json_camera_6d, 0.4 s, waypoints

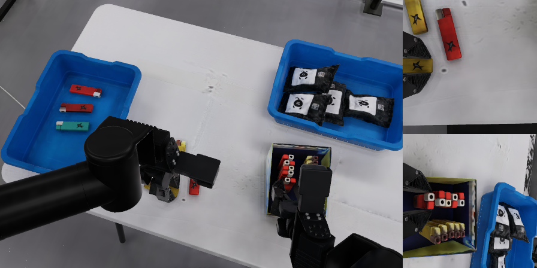R 188 114 844, 6 -32 94, 100 7 -3, 30. L -69 127 891, 12 47 87, -33 85 -42, 23. Camera 874, 0 -44 -90
{"right": {"position": [0.188, 0.114, 0.844], "rotation": [0.059, -0.944, -0.326, 0.997, 0.074, -0.034], "gripper": 0.030}, "left": {"position": [-0.069, 0.127, 0.891], "rotation": [0.937, 0.239, -0.254, -0.329, 0.848, -0.416], "gripper": 0.023}}

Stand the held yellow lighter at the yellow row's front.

{"right": {"position": [0.182, 0.121, 0.796], "rotation": [-0.004, -0.931, -0.365, 1.000, 0.005, -0.025], "gripper": 0.031}, "left": {"position": [-0.055, 0.106, 0.850], "rotation": [0.955, -0.083, -0.285, -0.046, 0.907, -0.419], "gripper": 0.012}}
